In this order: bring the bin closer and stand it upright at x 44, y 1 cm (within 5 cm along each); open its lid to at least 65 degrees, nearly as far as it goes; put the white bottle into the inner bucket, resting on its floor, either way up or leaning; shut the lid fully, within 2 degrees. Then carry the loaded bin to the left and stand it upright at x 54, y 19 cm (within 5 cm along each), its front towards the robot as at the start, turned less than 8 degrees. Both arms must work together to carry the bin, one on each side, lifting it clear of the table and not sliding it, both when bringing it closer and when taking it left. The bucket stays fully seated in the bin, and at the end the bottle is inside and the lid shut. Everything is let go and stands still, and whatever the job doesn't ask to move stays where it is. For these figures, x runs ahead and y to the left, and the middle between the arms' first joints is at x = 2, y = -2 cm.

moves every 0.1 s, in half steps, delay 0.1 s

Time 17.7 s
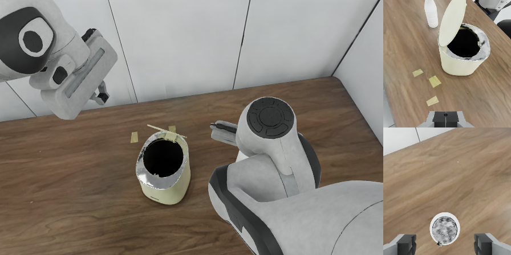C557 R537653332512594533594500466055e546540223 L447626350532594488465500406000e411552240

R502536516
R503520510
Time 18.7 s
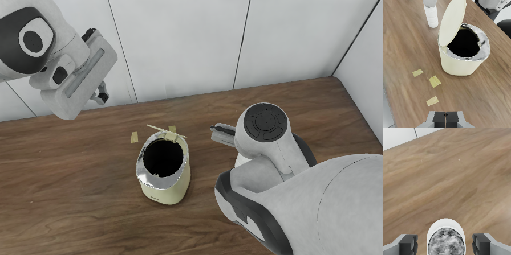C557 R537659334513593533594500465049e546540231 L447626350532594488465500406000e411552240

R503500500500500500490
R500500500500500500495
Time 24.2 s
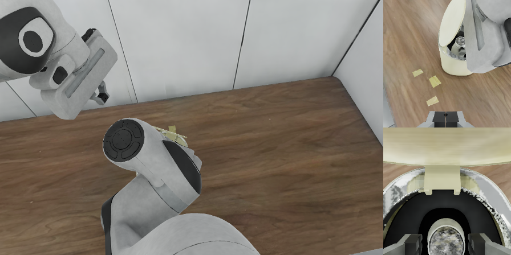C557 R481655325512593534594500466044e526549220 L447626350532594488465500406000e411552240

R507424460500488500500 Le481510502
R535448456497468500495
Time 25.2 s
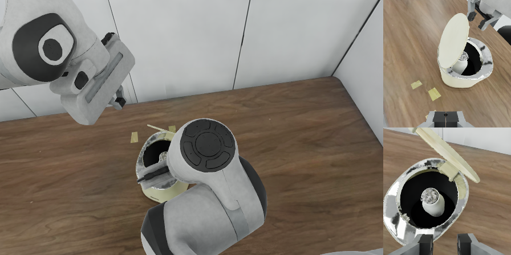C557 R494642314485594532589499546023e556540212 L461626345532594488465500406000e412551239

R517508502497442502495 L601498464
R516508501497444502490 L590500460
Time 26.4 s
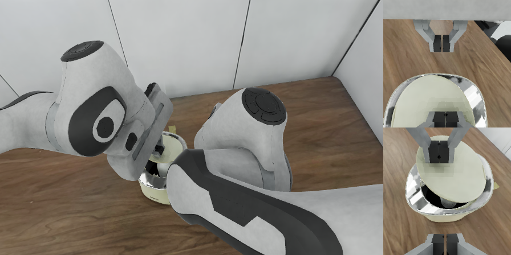C557 R500643316467594512534500594002e566538222 L480642321532594488466500406000e414546229

L490552487
L494538495
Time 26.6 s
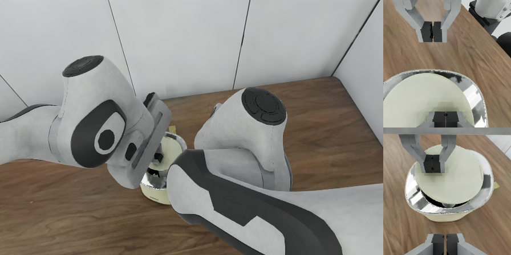C557 R500643316468594512534500594002e566538223 L480646319532594488466500406000e414547230

L496526501
L498518501
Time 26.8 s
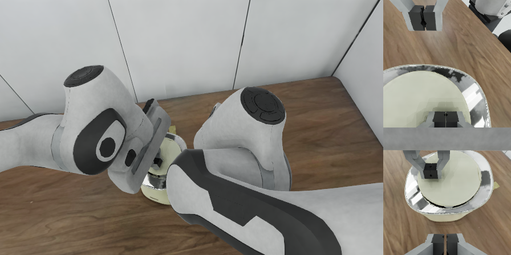C557 R500643316468594511534500594002e566538223 L479650319533594488466500406000e414547231

L498518501
L499520498
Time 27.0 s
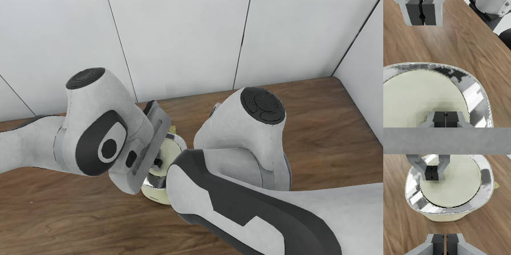C557 R500643316468594511534500594002e566538223 L479652319533594488466500406000e414547232

L498520497
L496514495
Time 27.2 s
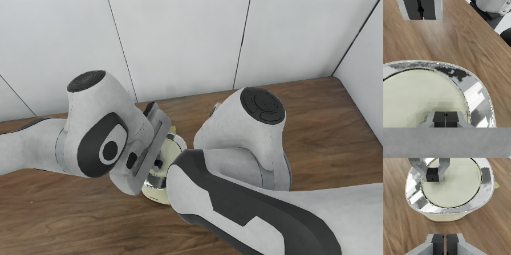C557 R500643316468594511534500594002e566538223 L479652319533594488466500406000e414547232

L498514494
L496494498
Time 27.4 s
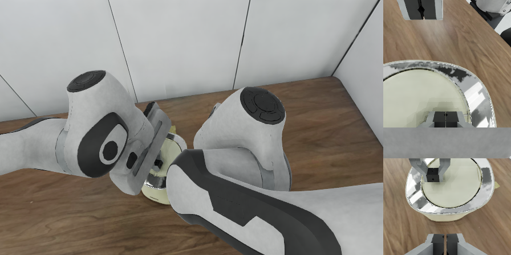C557 R500643316468594511534500594002e566538223 L479652319533594488466500406000e414547232

L493474500
L477454512
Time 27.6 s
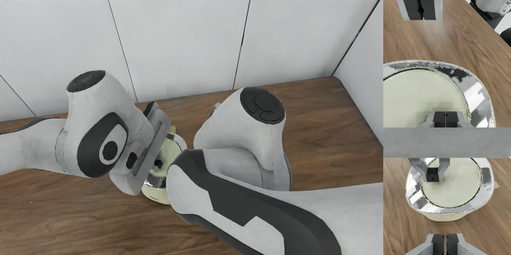C557 R500643316468594511534500594002e566538223 L478651319532594488465500406000e414547231

L463446528
L443466538
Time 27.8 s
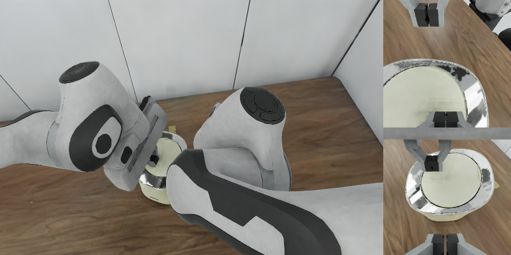C557 R500643316468594511534500594002e566538223 L475645322532594489466500406000e413547229

L430488543
L439500538
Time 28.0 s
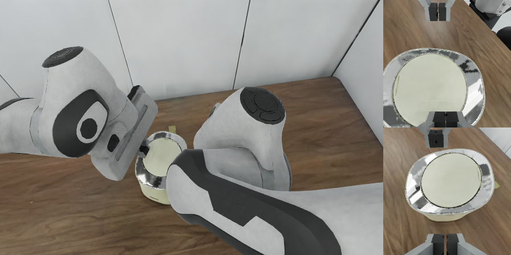C557 R500643316468594511534500594002e566538223 L469644325532594489466500406000e411547229

L457496532
L484496515
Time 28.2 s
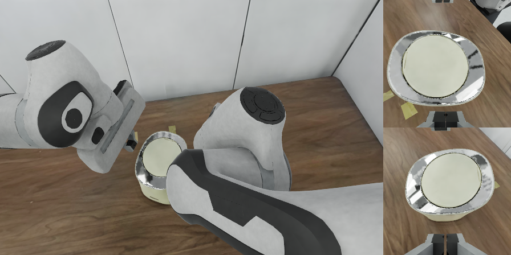C557 R500643316468594511534500594002e566538223 L462643329533594489466500406000e410548230

L496498505
hold
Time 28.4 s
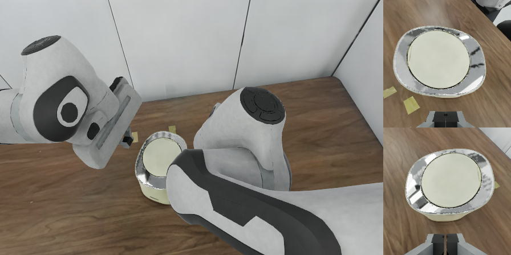C557 R500643316468594511534500594002e566538223 L461643330532594488466500406000e410549231

hold
hold
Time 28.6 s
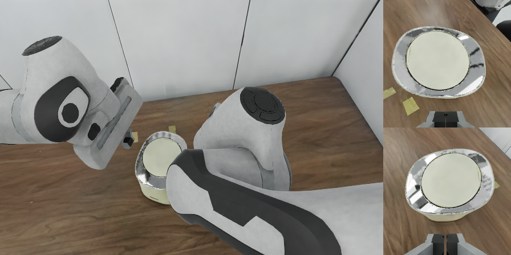C557 R500643316468594511534500594002e566538223 L461643330532594488465500406000e410549231

hold
R494516502 L501516502
R488534504 L502532503
R485552506 L504554502
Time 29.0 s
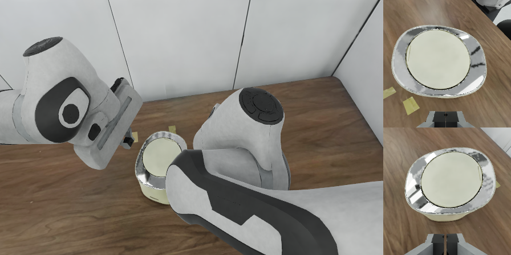C557 R499647316468594511534501594002e564538226 L461646330532594488465500406000e410549233

R488558504 L506560501
R492552503 L506554501
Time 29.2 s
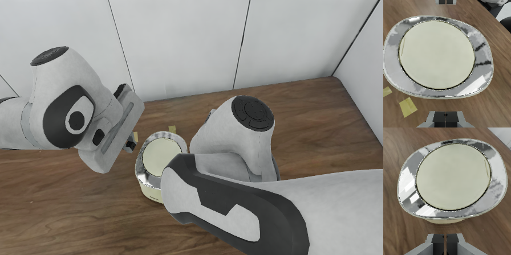C557 R498653316469594511534501594002e561538231 L462652330532594488465500406000e409551235

R496544501 L504544502
R494524502 L504524502
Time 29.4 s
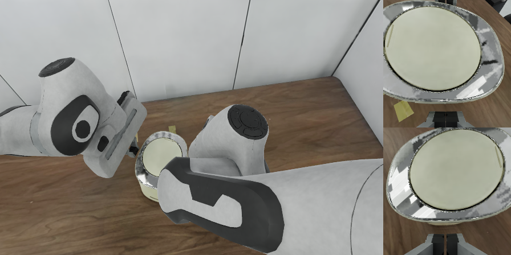C557 R497658317468594511534501594002e559538236 L463657330532594488465500406000e409552238

R491508504 L507510500
R491498504 L509502498
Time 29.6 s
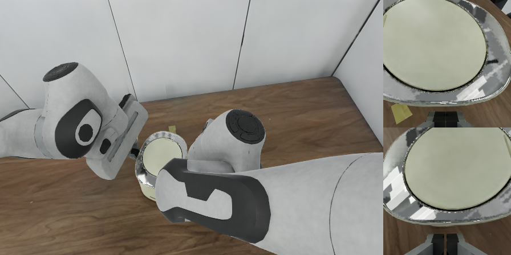C557 R497659317468594511534500594002e558538237 L463658330533594488465500406000e409552239

R494498502 L508500497
R496498501 L506500495
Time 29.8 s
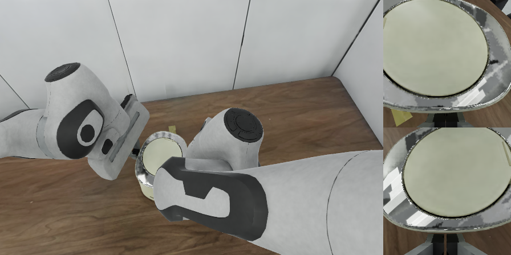C557 R496659317468594511534501594002e558538238 L464658330533594488465500406000e409552239

R496496501 L506500495
R493496500 L511500494
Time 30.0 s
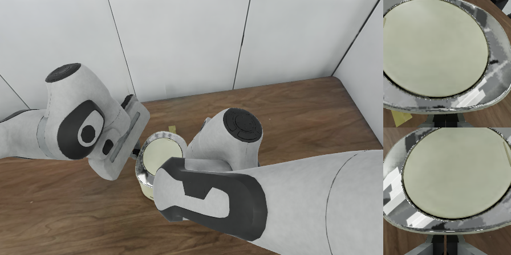C557 R496659317468594511534501594002e558538238 L464658330532594488465500406000e409552239

R491494502 L512500493
R491492502 L512500493
